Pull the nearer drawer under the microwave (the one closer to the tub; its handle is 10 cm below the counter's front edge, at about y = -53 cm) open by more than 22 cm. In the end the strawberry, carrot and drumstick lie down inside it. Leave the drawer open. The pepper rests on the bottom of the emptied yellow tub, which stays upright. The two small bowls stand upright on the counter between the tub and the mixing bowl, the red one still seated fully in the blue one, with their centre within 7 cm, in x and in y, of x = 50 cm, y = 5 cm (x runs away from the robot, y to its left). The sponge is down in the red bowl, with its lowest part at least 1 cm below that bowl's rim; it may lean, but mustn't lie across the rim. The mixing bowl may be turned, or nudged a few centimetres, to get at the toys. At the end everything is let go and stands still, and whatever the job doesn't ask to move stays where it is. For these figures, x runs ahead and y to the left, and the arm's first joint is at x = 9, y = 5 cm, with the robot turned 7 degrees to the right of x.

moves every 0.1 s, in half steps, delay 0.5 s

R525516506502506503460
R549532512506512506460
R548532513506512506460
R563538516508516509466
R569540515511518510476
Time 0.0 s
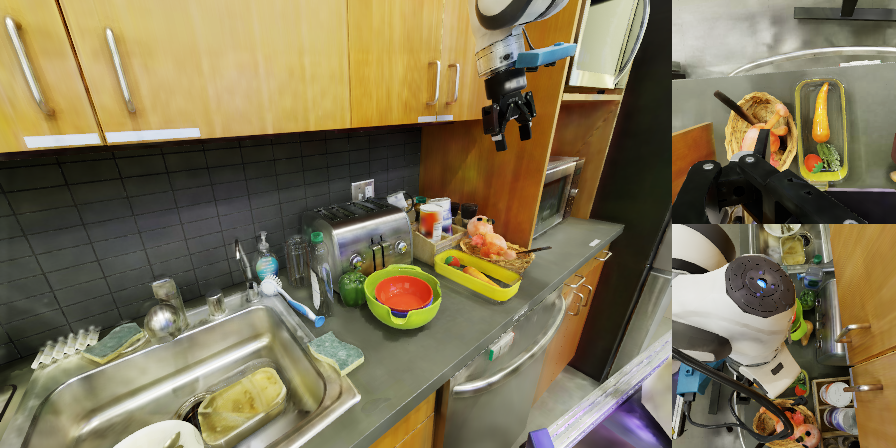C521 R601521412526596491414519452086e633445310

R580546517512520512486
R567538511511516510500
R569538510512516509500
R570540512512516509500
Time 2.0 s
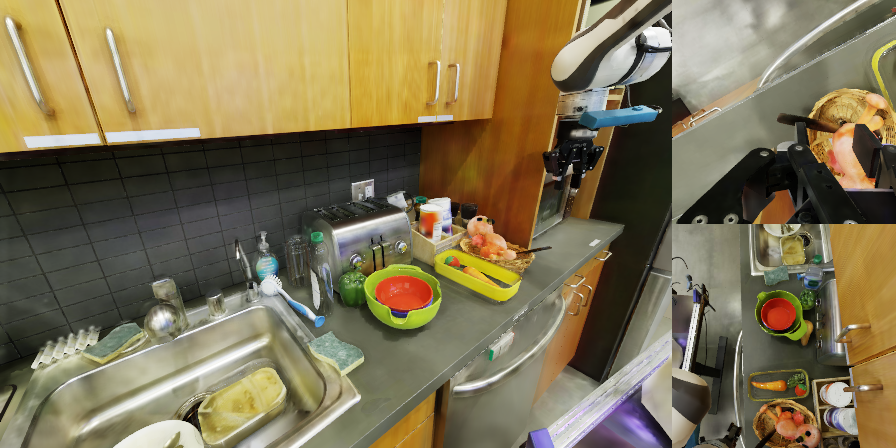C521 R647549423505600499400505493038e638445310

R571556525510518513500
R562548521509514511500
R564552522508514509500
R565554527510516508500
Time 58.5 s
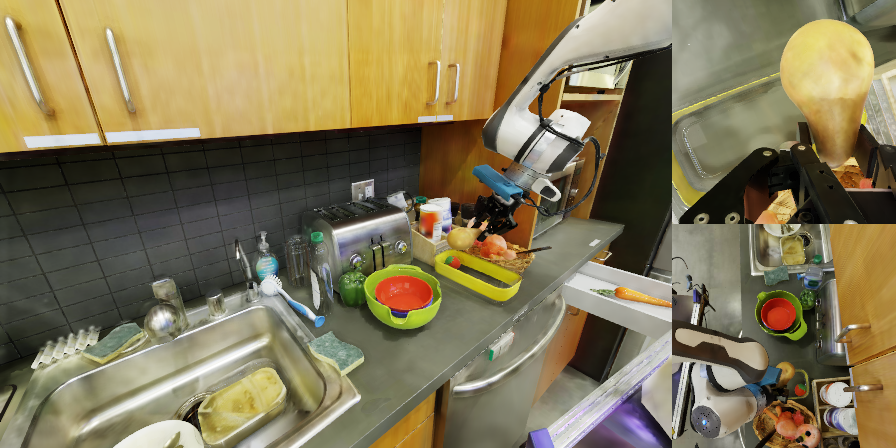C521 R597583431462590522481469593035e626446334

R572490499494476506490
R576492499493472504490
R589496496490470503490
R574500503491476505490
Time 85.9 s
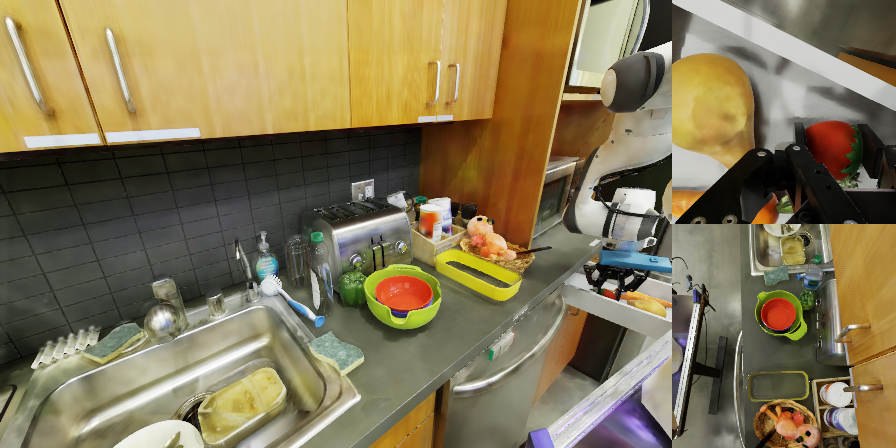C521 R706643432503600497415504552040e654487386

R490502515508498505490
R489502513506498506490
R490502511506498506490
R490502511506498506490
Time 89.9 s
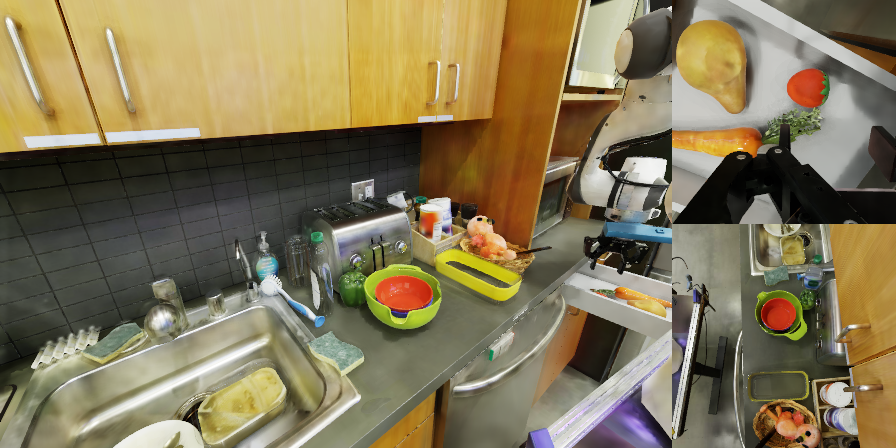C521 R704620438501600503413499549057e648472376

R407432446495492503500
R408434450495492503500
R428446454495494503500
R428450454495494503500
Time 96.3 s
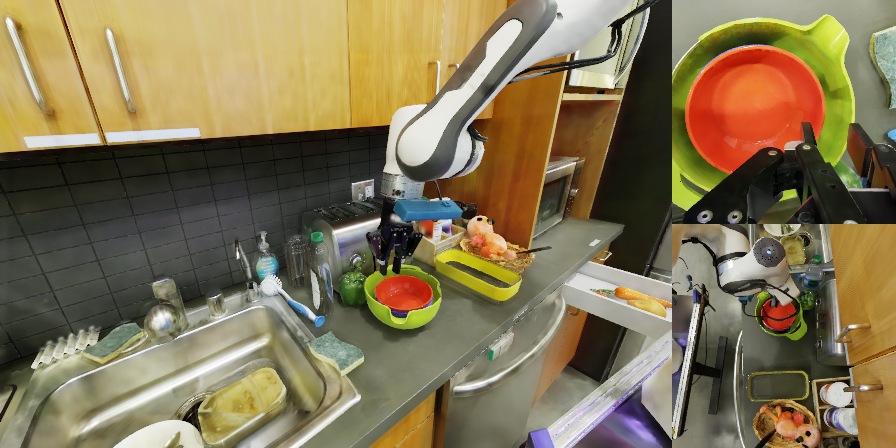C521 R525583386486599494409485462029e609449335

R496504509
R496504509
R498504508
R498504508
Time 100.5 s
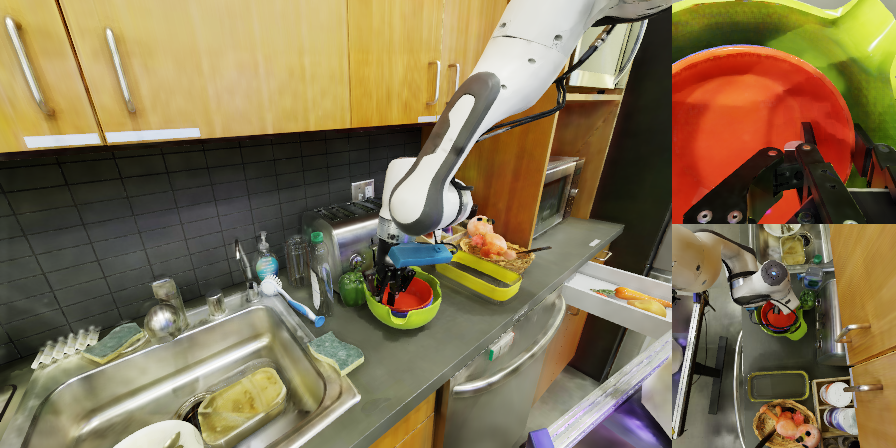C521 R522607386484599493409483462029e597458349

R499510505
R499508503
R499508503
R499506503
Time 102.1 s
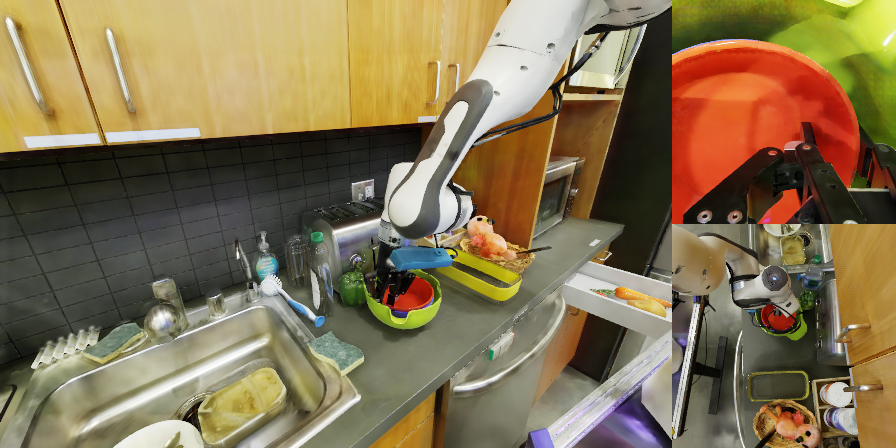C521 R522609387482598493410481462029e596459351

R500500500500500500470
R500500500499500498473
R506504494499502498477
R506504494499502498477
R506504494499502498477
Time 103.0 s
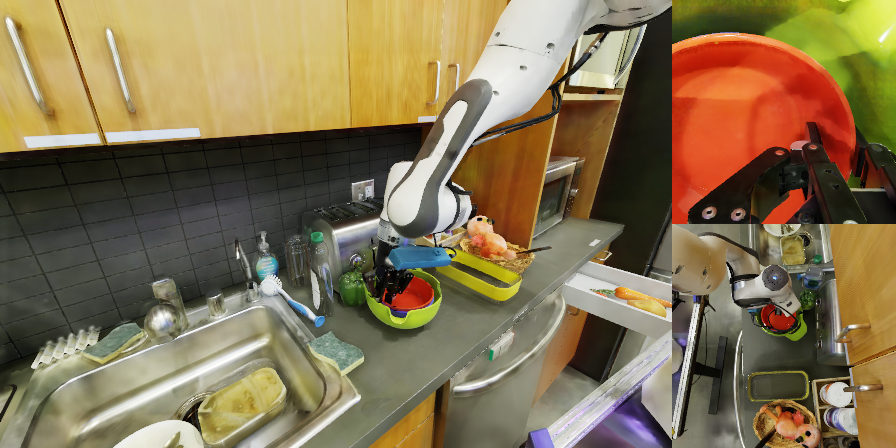C521 R521609388482598493410480462022e596459351

R506482494
R506458494
R508434493500500496490
R509414492500500493490
R511408491508498479479
R515410491513496464484
R515416491521494453488
R513418495525496448491
R515420502528496449492
R521422511529496448492
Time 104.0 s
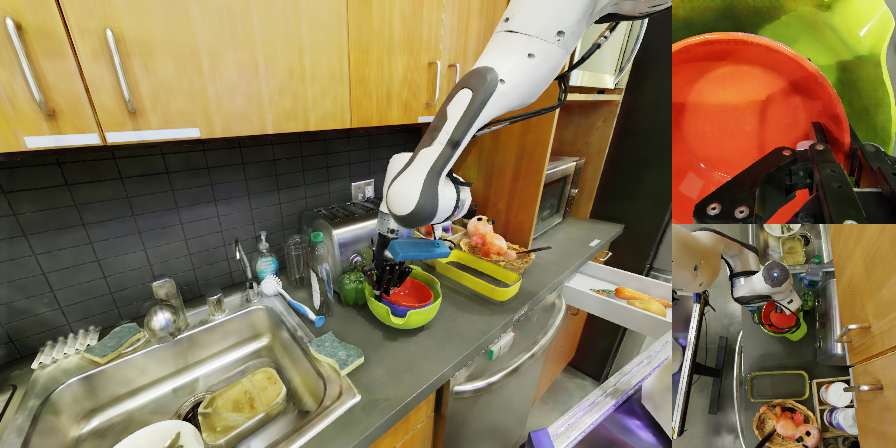C521 R521603388482598493410481461013e598457348

R520438518524500462492
R518452522519502477492
R514468524513504487492
R517476525511504491492
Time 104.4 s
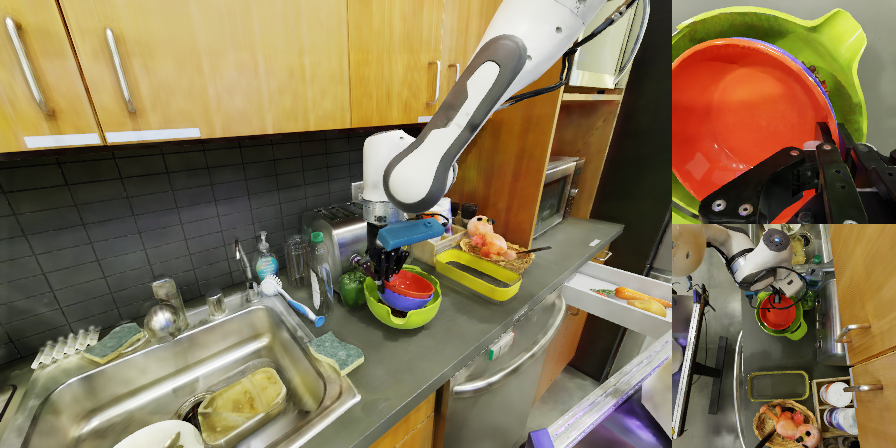C521 R522593385503600499410502456007e599454341

R516478523511504491492
R514478520511504491492
R510476517510504494492
R510476517510504494492
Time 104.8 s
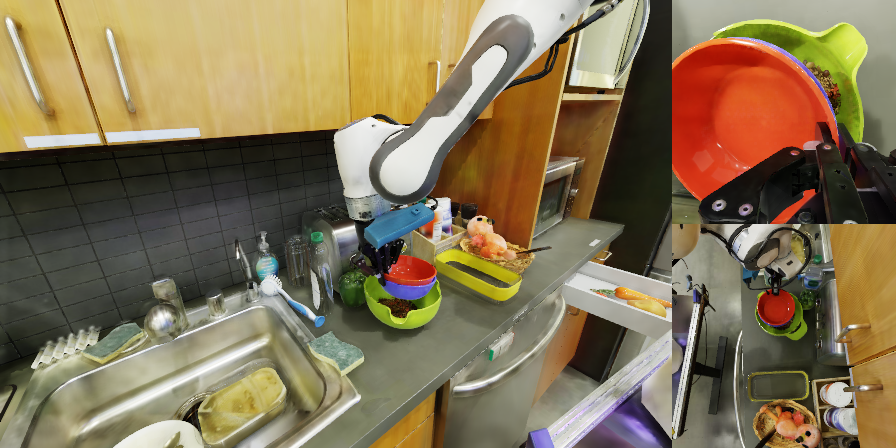C521 R522587384518598507413519454007e598453339

R509476518510504494492
R509476518510502494492
R510476517510502494492
R510478517510502494492
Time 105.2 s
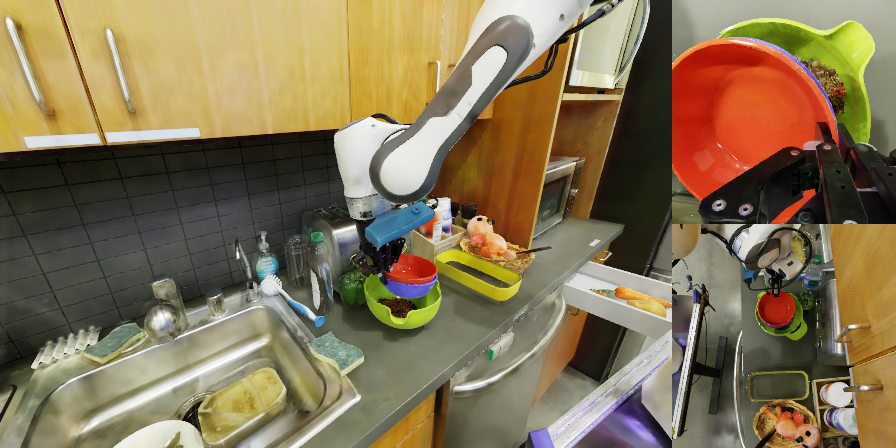C521 R523587385519598507413520454007e598453339

R510478517510502494492
R510478517510502494492
R509478515510504494492
R509478515510504494492
R508478514509502495492
R507480512507502496492
R509480511507502496492
R509480511507502496492
R508480509507502496492
R508480509507502496492
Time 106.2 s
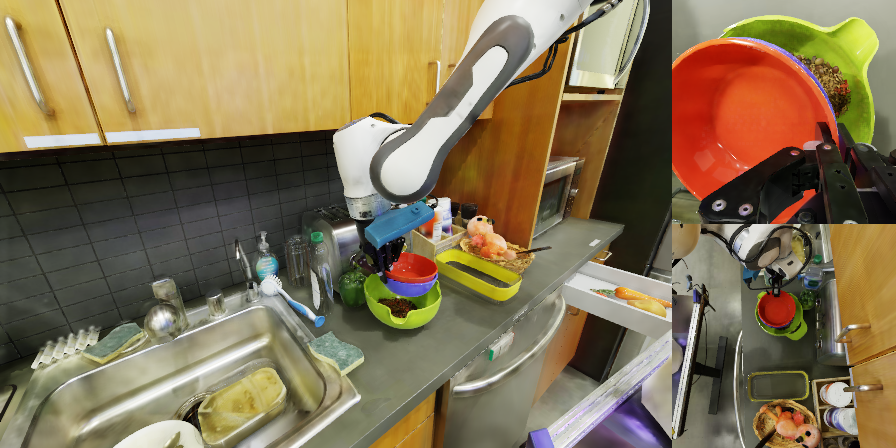C521 R523587385520598509413522455007e598453339

R508480509507502496492
R508480509507502496492
R508480509507502496492
R507482508505502497492
R505486504
R504490502
R504496502
R503498501
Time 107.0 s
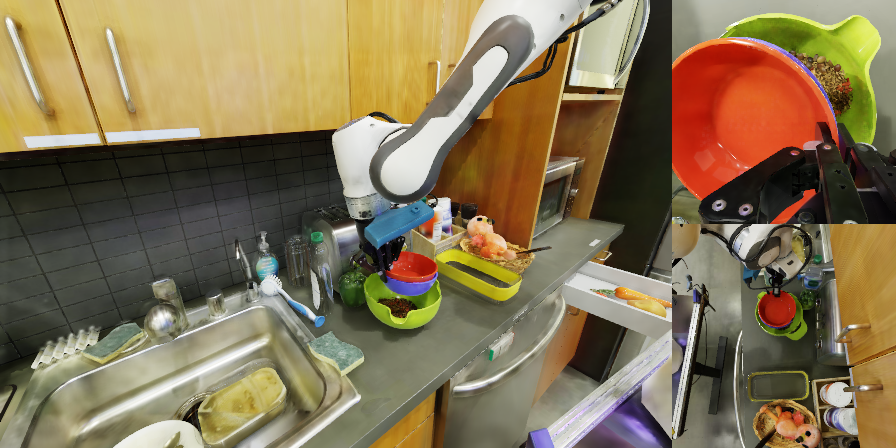C521 R523587386521597510413523455007e598453339

hold
R507496500502500496492
R512492500503498493492
R518484499504496488492
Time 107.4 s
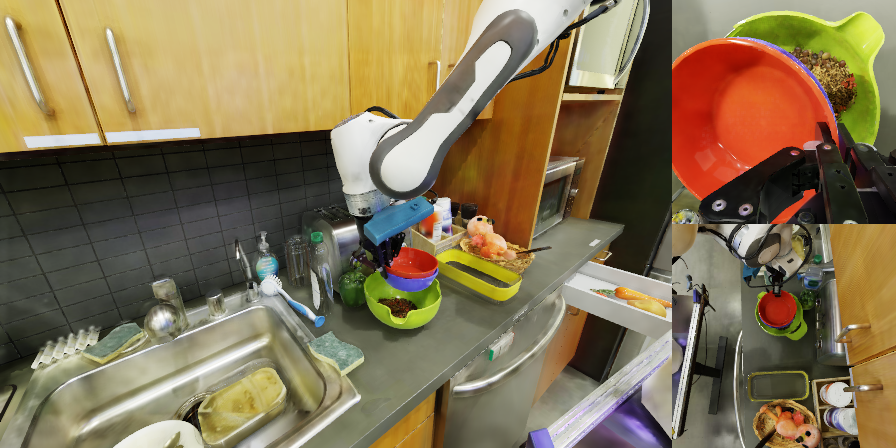C521 R524585387522597511413524456007e599453338

R521478497507494484492
R546480496506492490492
R568484492504490495492
R581488491502490499492
R601492489500486500492
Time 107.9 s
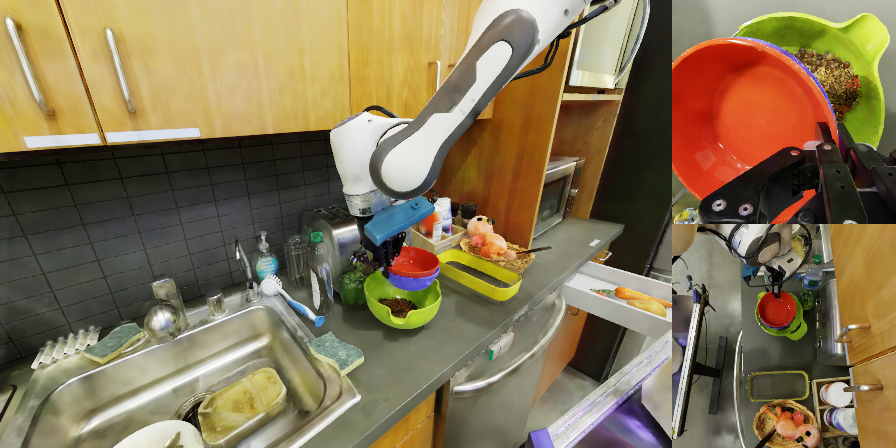C521 R525584387524596512414527456007e599453338

R604496487499482503492
R608498487499480505492
R584502489497482507492
R584502489497482507492
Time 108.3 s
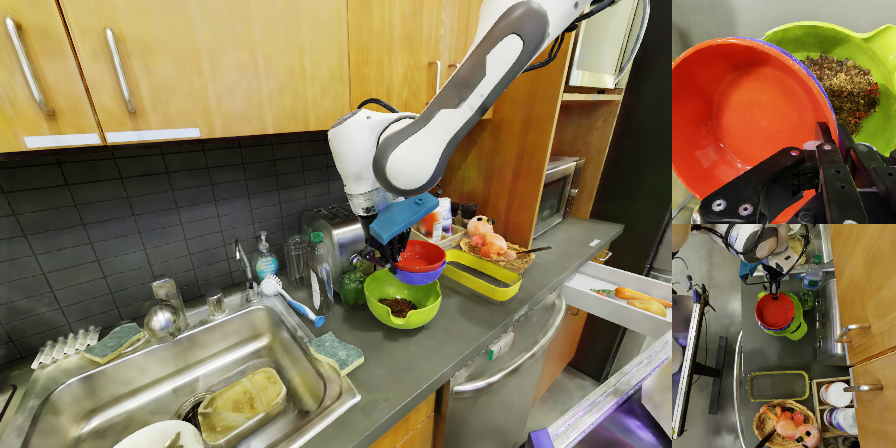C521 R530582387529594516417533455007e601451336

R587502490498482508492
R594502490498480508492
R578502491500482507492
R568524490500478507492
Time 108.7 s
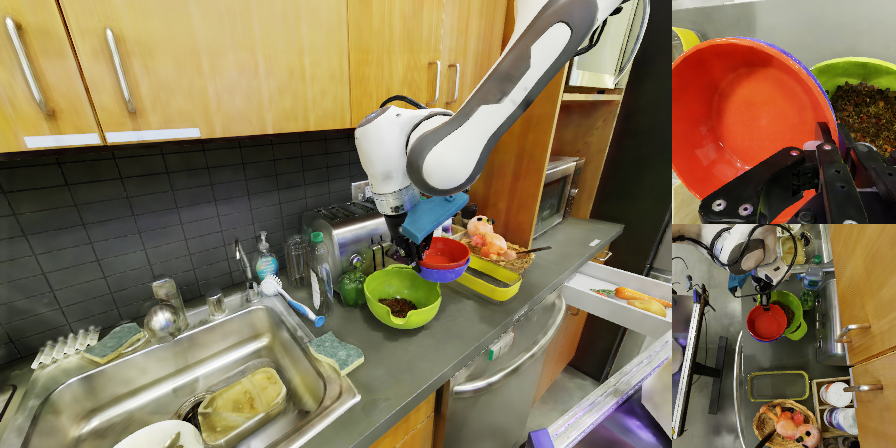C521 R544581385531593517420536452007e609448331

R558548488500474507492
R557566487498470508492
R544584488497472507492
R529592490495472508492
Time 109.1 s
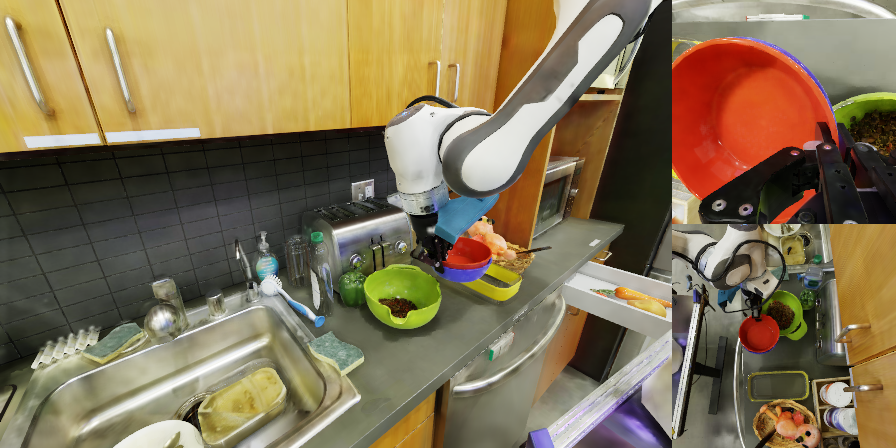C521 R556581384530593518423535447007e617446326

R513592490494476506492
R502582492494482506492
R496576493496490505492
R492566495496496505492
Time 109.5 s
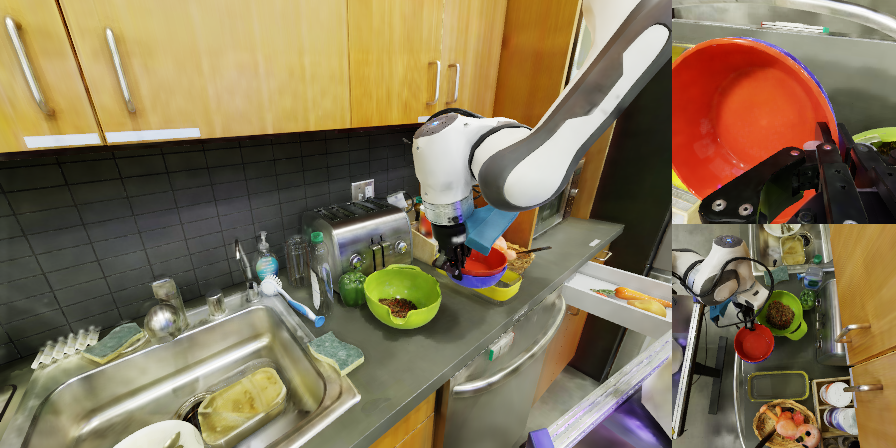C521 R565587383528593522428536441007e621445324

R491558496496498505492
R488550500495500508492
R487544501495500508492
R488540503495500508492
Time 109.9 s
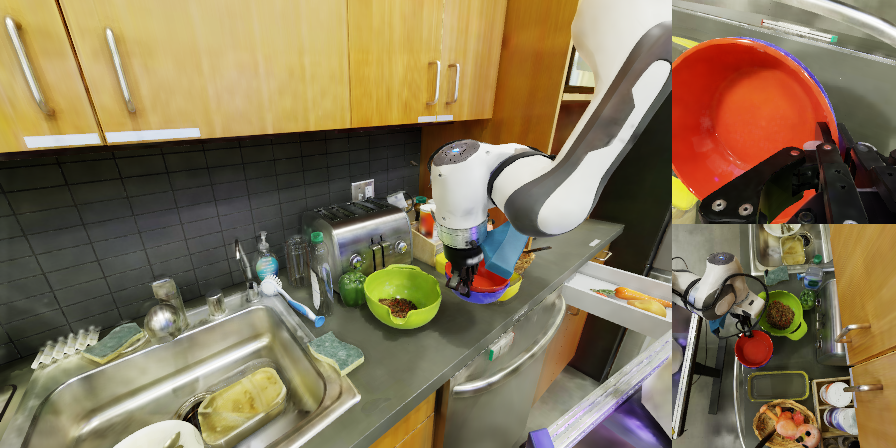C521 R569597382525593525435536432007e617446328

R488538500497500507492
R488536500497500507492
R487536498494500506492
R489530497494500506492
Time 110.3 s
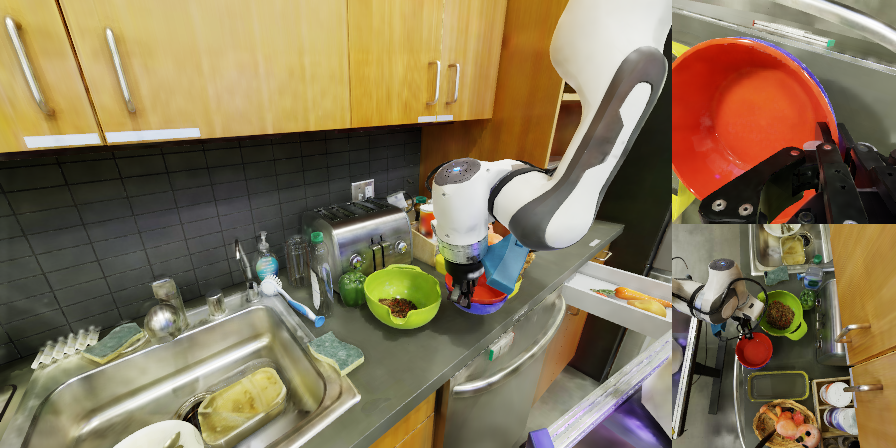C521 R569604381525593526436536432007e612448334

R489524497494500506492
R489520497495500508492
R488516496495500508492
R488514496495500508492
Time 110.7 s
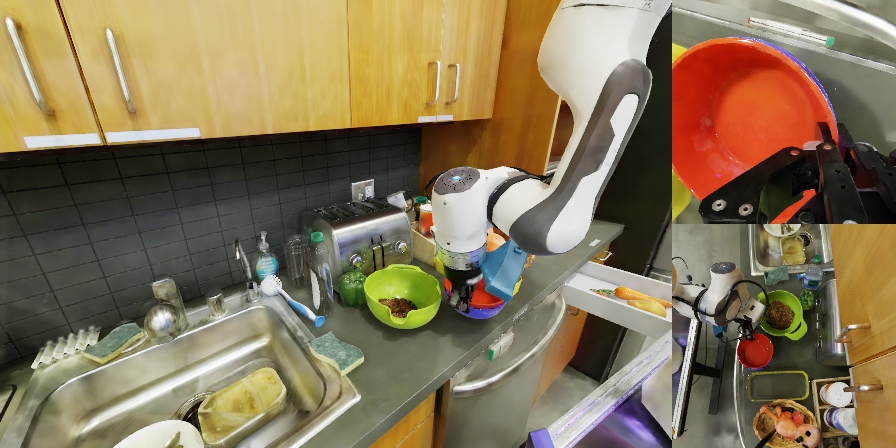C521 R569607382525593526436536432007e609449337

R491514496495500508492
R491514496495500508492
R491514496495500508492
R490514494495500508492
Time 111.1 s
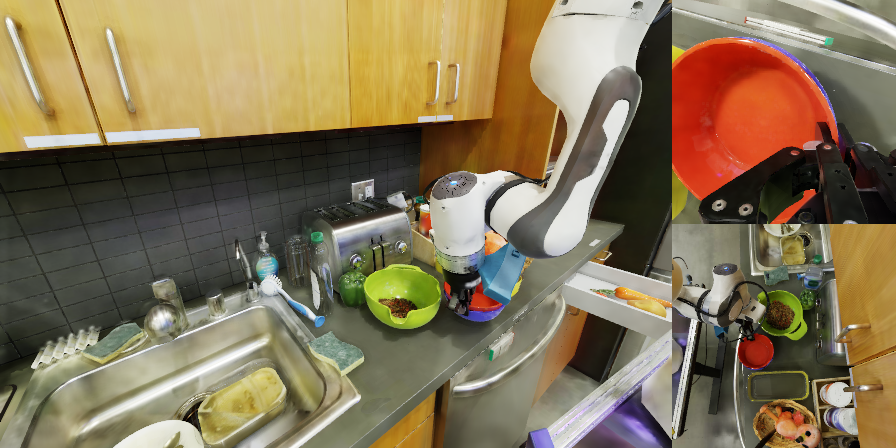C521 R569609382525593526436536432007e607450338

R490514494494500506492
R494512494496500505492
R495510496
R493508497
R493508497
R493508497
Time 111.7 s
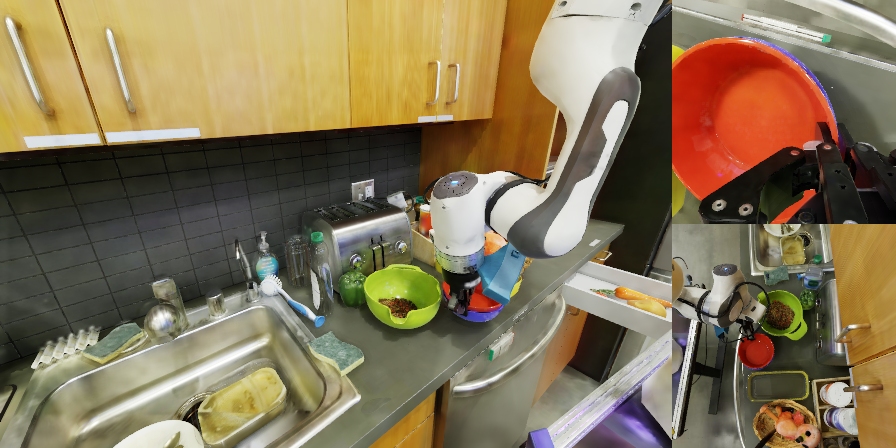C521 R568609382524594525436535432007e607450339

R493508497
R493508497
R493508497
R496508498
R498506497
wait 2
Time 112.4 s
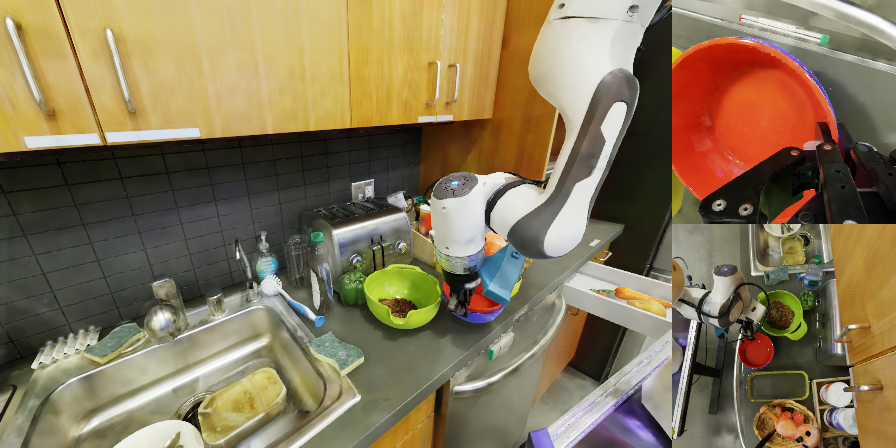C521 R568610382524594525436534431007e607450339

hold
hold
R497498499500500500522
R497498499500500500522
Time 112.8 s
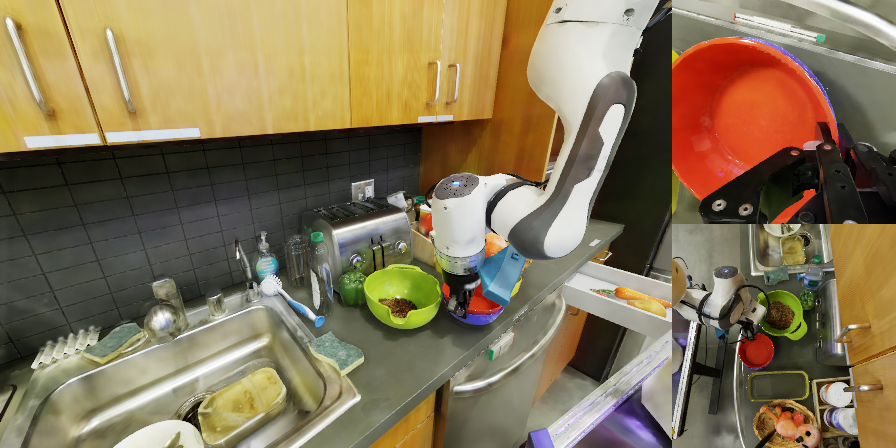C521 R568611382523594524435533431007e606451340

R499498498500500500521
R501500497500500500512
R502500496
R502500496
R502500496
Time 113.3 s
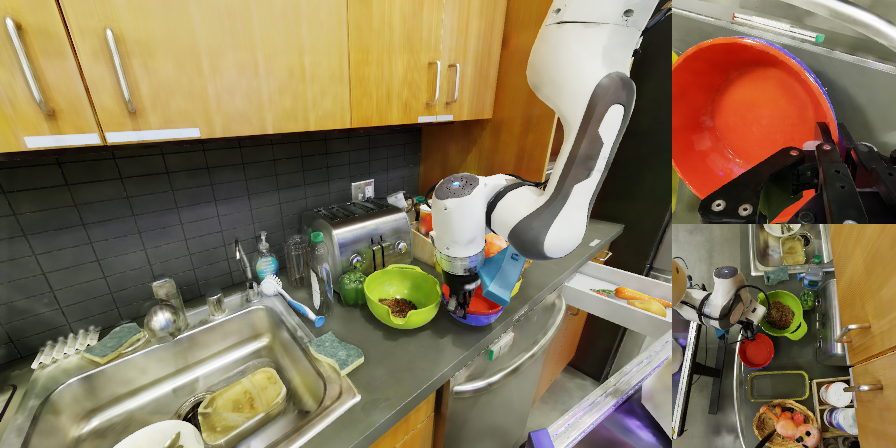C521 R568611382522595524435533431013e606451340

R502500496
R502500496
R502500496
R502500496
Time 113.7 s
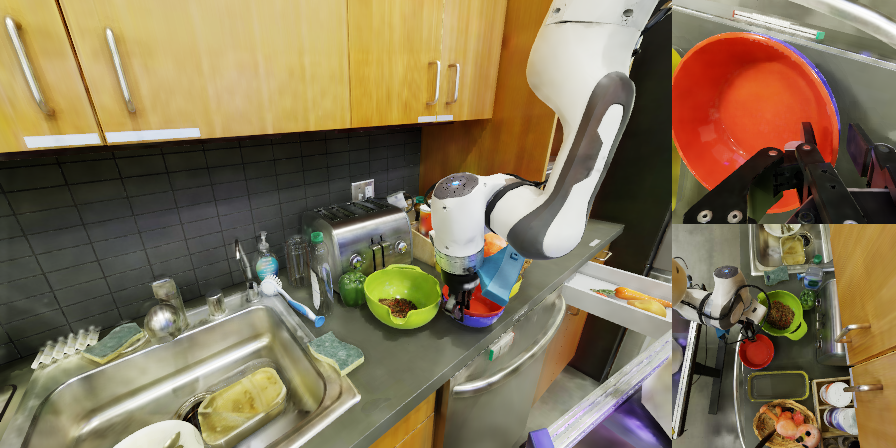C521 R567610382522595524435533431029e606451340

R502500496
R497472490
R491444482
R495400475497500502500
R505362469494496501500
R483354464491494505500
R456362457491492508500
R433404454489492509540
R421444457487492505540
R413474463486492504540
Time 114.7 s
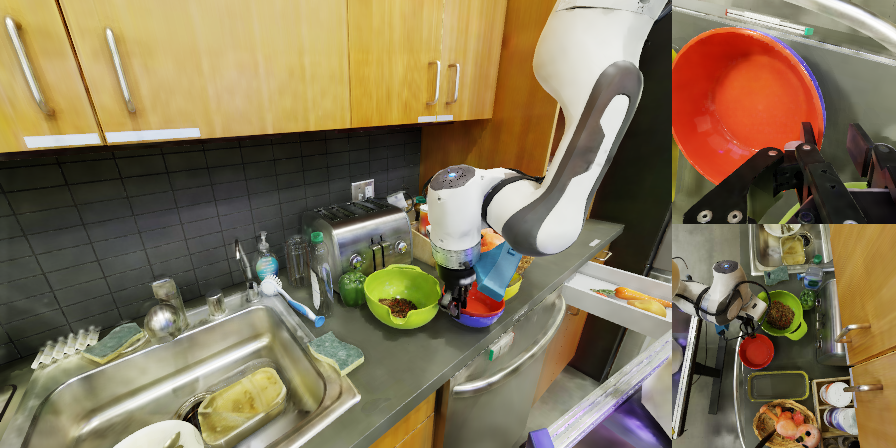C521 R564605380521595522434530432029e610449335

R432492475487494498540
R427502479487496498534
R419506478486496499524
R405506477484496500515
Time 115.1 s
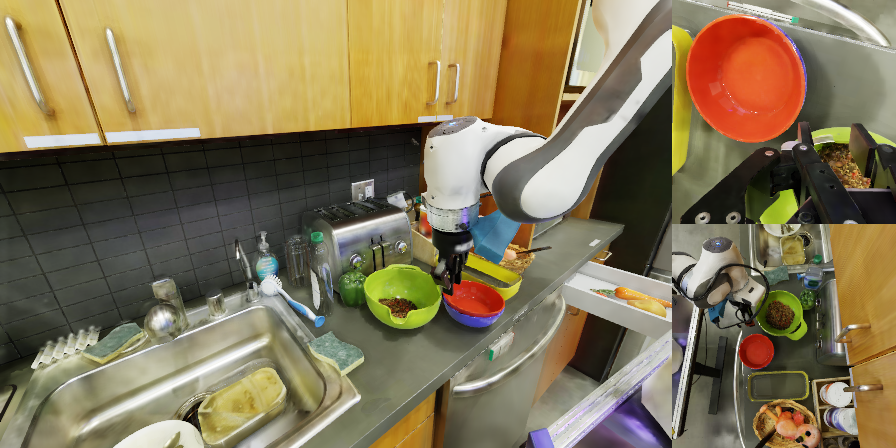C521 R556588377515597521433525430037e621445322

R422506479486496499506
R419506478485496498500
R416506476485496498500
R403506474486494499500
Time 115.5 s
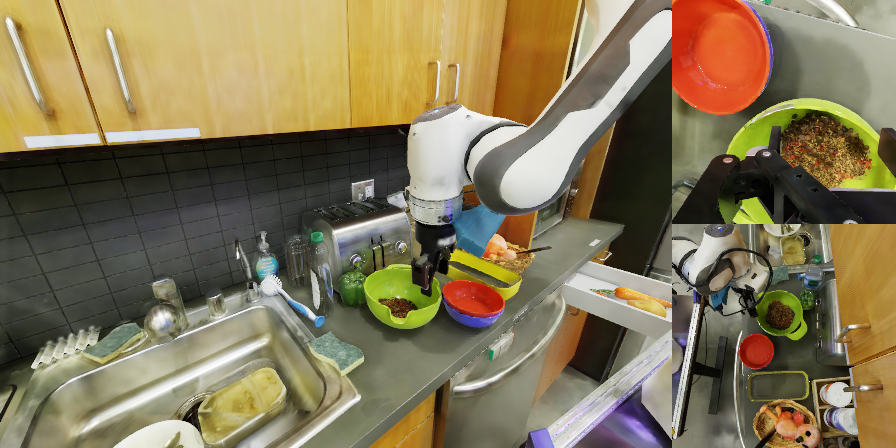C521 R546585374511598519433522429075e619445323

R421506477487494498500
R420508475486494499500
R416508476485496498500
R406506475484496500500
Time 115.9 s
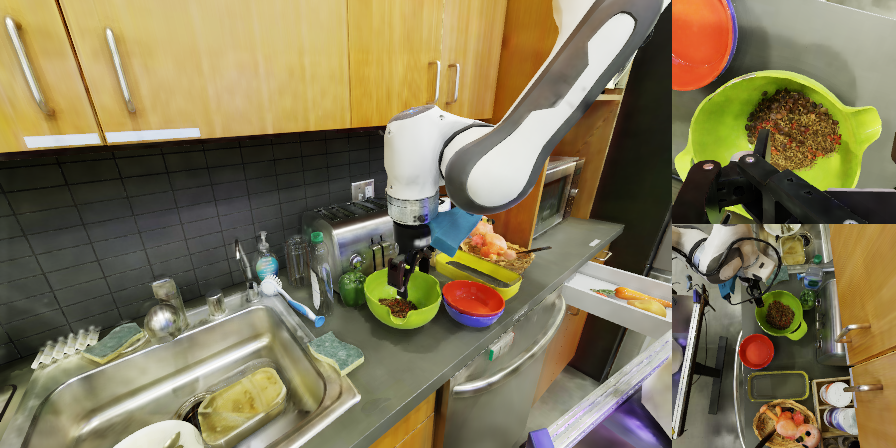C521 R534585373509598516433517428085e613446326

R423506476486496499500
R420510475486494499500
R416512473485494498500
R412512473486494499500
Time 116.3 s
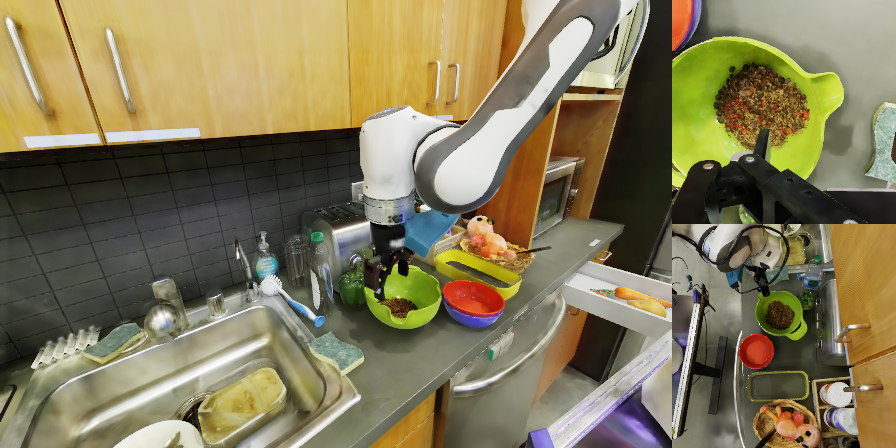C521 R523585371506599513433514427085e607448330

R422512474486494499500
R435524476486494499500
R447530478486494497500
R457532479486494497500
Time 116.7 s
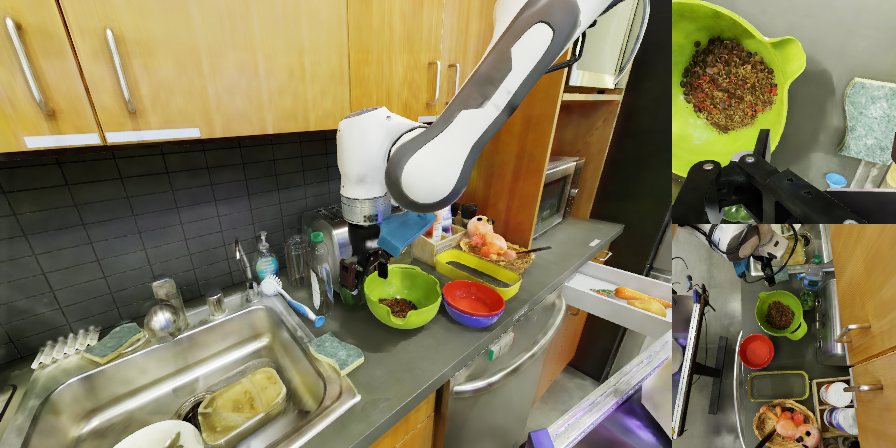C521 R511585370503599510433510426085e600451333

R462532479487494498500
R467528480487494498500
R472522480490494499500
R473520481490494499500
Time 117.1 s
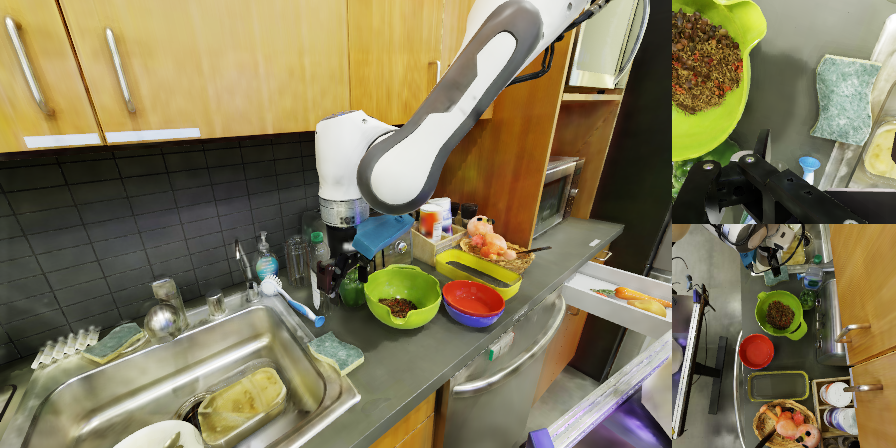C521 R501586368501600507433506426085e594454336

R473518481491494501500
R473518481491494501500
R474518480491494501500
R479516480491494501500
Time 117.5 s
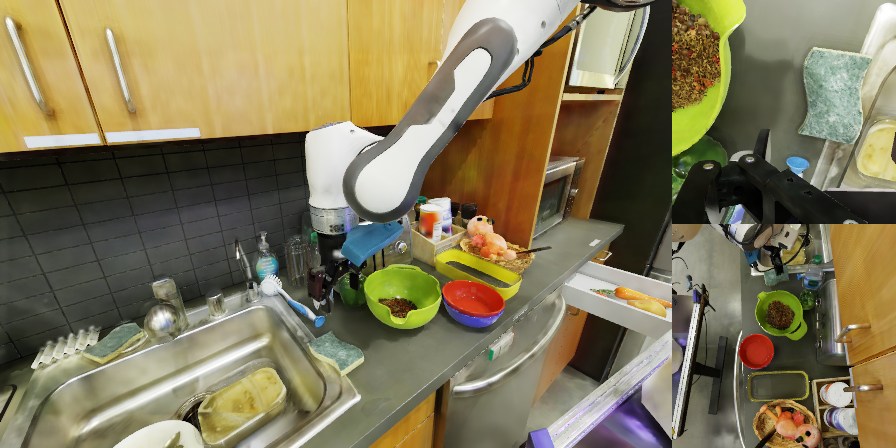C521 R496589368501600505434504425085e590457339

R483512482491496501500
R487510482493496500500
R488508484493496500500
R490508483493494500500
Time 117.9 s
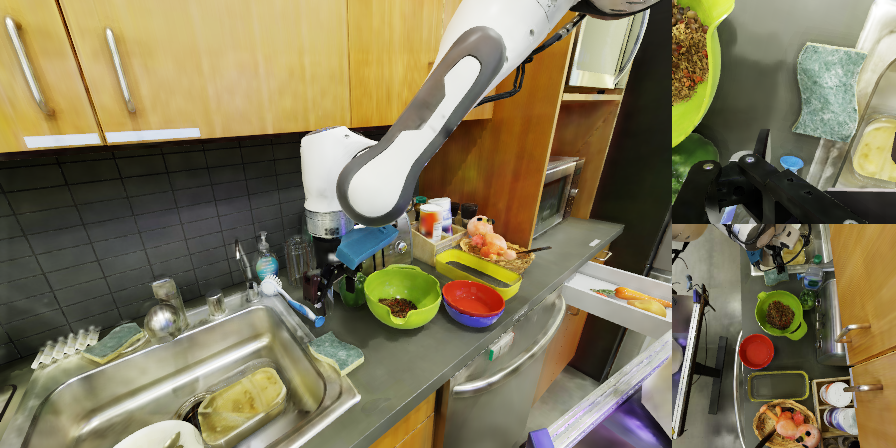C521 R494591367501600504434503425085e588459340

R490508483493494500500
R490508483493494500500
R490508483493496500500
R490508483493496500500
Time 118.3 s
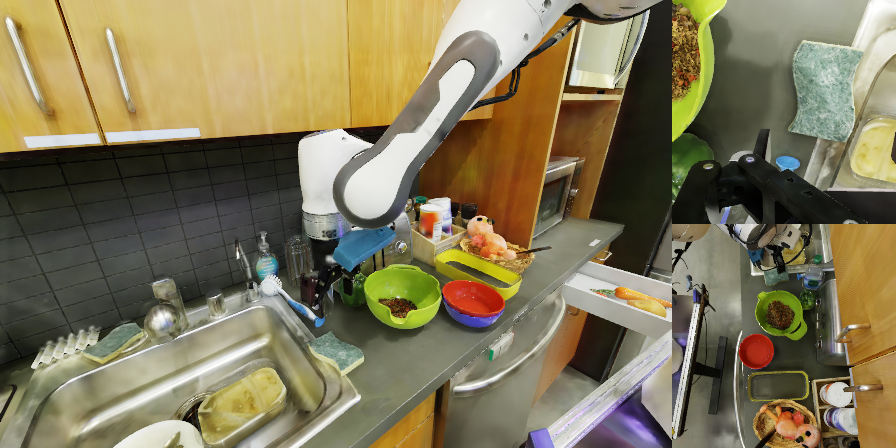C521 R493592367500600503434502425085e587460340

R492506486496496500500
R494506490
R495504491
R495504491
R495504491
R495504491
R496504493
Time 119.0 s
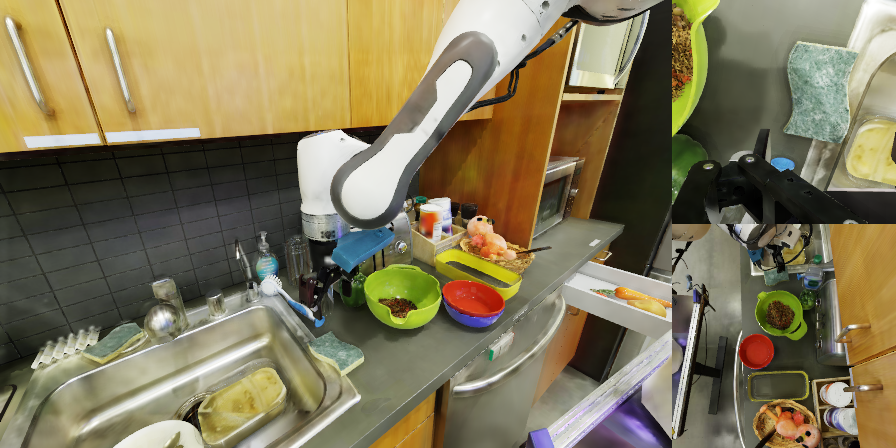C521 R492592366500600502434501425085e587460340

R497504499
hold
R500502504
hold
hold
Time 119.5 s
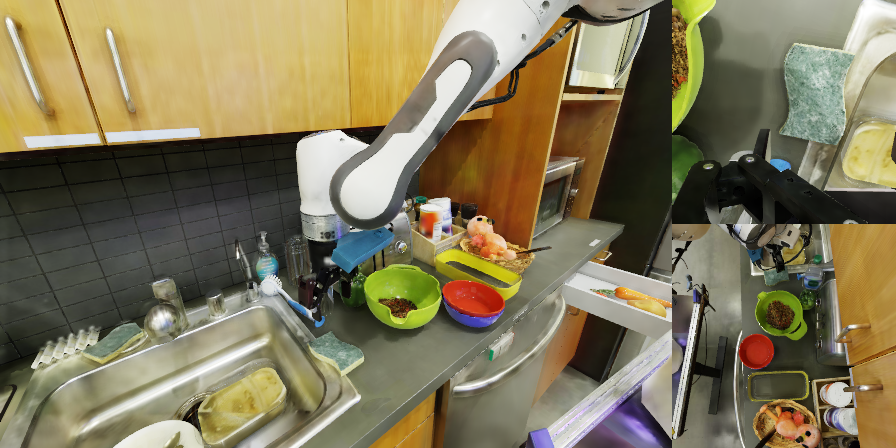C521 R492592365500600501435501424085e586460340

hold
hold
hold
R501522497
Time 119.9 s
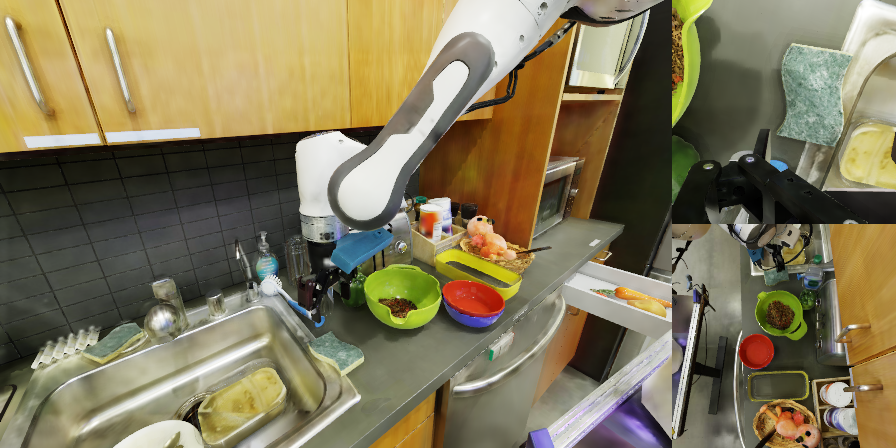C521 R492593365500600500436500423085e586460340

R501544497
R502574496
R503592498
R504574500
R504570502
R502560503
R499552505
R499548505
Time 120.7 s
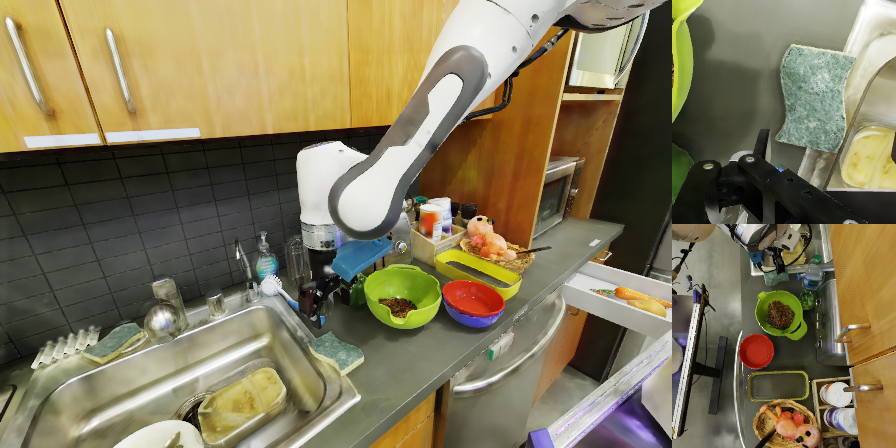C521 R492598365500600500436500423085e583462341

R496542505
R496534505
R496528505
R496522505
